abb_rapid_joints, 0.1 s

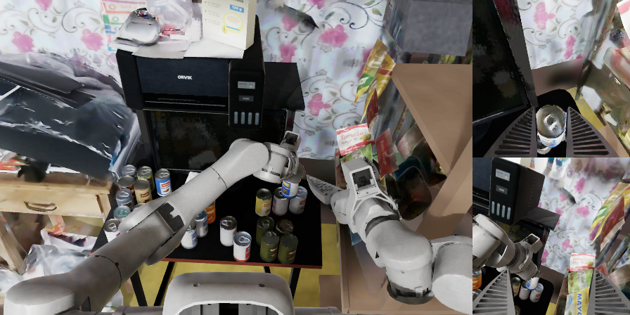R joints -132 -68 81 -168 112 -40 -55, 434 -237 436, 93 5 -36, 16 -94 29, 119. L joints 15 -6 52 -65 -70 53 46, 687 -194 186, 64 -29 -71, -42 -91 0, 47. Camera -180 -1 1040, 73 -1 -68, 0 -100 2
T_ROB_R: MoveAbsJ [-132.5,-67.6,80.8,-168.0,111.8,-39.9,-55.5], vmax, fine, tool0;
T_ROB_R: g_MoveTo 118.9;
T_ROB_L: MoveAbsJ [15.5,-6.0,51.7,-65.5,-70.3,53.0,45.6], vmax, fine, tool0;
T_ROB_L: g_MoveTo 47.4;

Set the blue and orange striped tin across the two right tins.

T_ROB_L: MoveAbsJ [14.4,-6.9,51.6,-63.4,-70.0,52.1,44.9], vmax, fine, tool0;
T_ROB_L: g_MoveTo 40.5;
